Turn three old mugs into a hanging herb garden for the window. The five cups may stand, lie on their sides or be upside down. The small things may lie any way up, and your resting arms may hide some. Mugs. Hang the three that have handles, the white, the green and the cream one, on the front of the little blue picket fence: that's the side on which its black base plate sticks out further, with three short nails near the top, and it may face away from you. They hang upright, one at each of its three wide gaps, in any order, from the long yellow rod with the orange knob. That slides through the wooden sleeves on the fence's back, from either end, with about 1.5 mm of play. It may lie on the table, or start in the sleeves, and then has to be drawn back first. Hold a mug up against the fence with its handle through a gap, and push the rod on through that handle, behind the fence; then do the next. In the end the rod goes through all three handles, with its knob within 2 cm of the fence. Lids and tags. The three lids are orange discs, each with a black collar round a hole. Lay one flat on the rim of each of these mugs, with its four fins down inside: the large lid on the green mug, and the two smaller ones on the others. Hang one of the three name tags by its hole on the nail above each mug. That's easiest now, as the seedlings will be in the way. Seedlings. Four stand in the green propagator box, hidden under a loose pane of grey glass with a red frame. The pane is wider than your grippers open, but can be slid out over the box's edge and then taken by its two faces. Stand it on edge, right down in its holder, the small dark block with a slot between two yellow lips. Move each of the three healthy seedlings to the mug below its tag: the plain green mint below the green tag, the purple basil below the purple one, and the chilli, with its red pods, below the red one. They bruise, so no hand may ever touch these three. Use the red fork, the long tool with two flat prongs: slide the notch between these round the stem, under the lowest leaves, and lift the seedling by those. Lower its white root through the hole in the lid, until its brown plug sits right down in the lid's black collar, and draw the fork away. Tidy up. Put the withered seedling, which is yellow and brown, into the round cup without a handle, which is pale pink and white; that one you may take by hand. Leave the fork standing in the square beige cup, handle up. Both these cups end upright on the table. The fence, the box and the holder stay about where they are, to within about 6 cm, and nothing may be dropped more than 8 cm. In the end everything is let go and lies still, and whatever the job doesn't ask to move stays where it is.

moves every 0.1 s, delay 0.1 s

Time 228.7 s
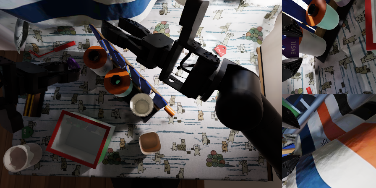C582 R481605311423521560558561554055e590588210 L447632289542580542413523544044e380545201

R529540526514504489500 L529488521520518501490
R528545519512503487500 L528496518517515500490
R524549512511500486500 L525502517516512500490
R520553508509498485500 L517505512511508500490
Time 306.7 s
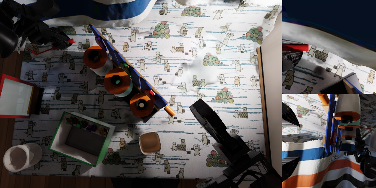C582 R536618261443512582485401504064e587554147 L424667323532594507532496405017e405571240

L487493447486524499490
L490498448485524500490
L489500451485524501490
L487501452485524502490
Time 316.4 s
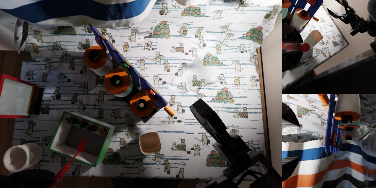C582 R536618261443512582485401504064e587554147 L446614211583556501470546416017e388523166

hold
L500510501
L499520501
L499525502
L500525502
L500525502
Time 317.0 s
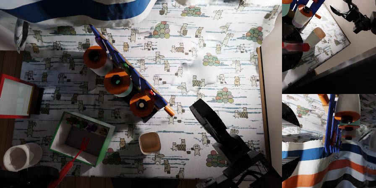C582 R536618261443512582485401504064e587554147 L445622211583556501470546416017e387527168

L499525502
L499515502
L500505501
L502501505
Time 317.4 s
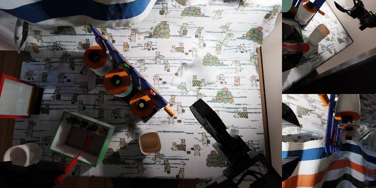C582 R536618261443512582485401504064e587554147 L445629212583556501471546416017e386533172

L504501510
L505500513
L505499512
L505500511
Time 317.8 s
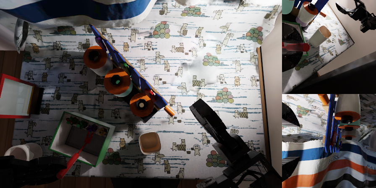C582 R536618261443512582485401504064e587554147 L446629215583556502471546416017e385533174

L505500509
L504500507
L504499507
L503499507
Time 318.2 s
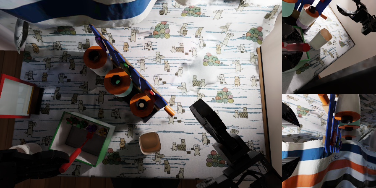C582 R536618261443512582485401504064e587554147 L448630219583556502471546416017e384534176

L503500507
L503500506
L503500503
hold
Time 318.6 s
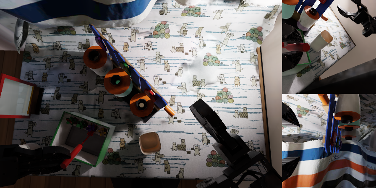C582 R536618261443512582485401504064e587554147 L449629222583556502471546416017e383534178

hold
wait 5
L500495500
L500490500
L499487500
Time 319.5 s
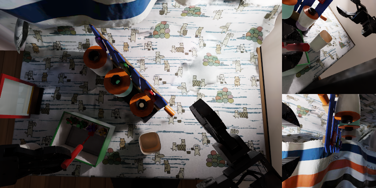C582 R536618261443512582485401504064e587554147 L449628222583556501470546417017e383533178

L499487500
L500478500
L500469500
L499465499
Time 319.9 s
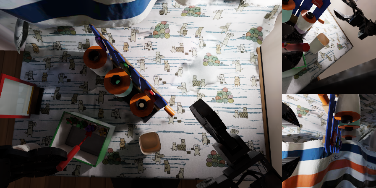C582 R536618261443512582485401504064e587554147 L449621222583556501470546416017e384529174

L499465499
L499466500
L499466500
L501465500
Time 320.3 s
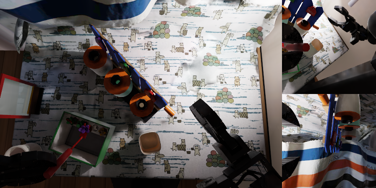C582 R536618261443512582485401504064e587554147 L449605222583555501470546416017e386518169

L502464501499499500490
L507468512501495500490
L510473523503492501490
L512482530504491500490
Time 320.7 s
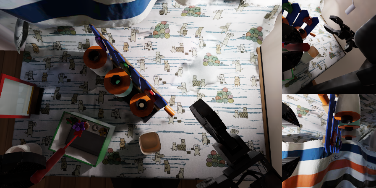C582 R536618261443512582485401504064e587554147 L452592227583555507476547415017e389511165

L511491533505491500490
L508496526504493500490
L508495526502493499490
L509494532502492499490
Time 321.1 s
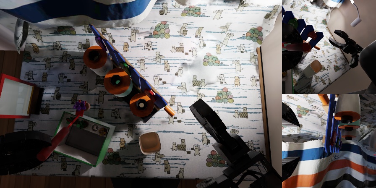C582 R536618261443512582485401504064e587554147 L455590239581555519485551415017e391512163

L508494526502494499490e499511501
L507493526501495499490e497511503
L507493532500494499490
L506493526501496499490
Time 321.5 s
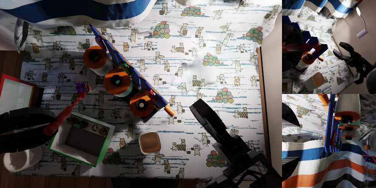C582 R536618261443512582485401504064e587554147 L458589249580554526493552415017e390515164

L505491526501497499490
L504490532500497499490
L504490526
L502492525501499500490
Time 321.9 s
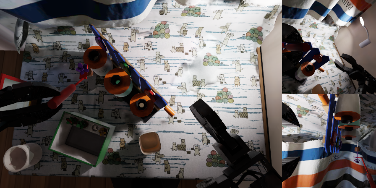C582 R536618261443512582485401504064e587554147 L460585261579553530498551414017e385518171

L501493527500499500490
L501493526
L499497516500499500490
L498500514499499500490
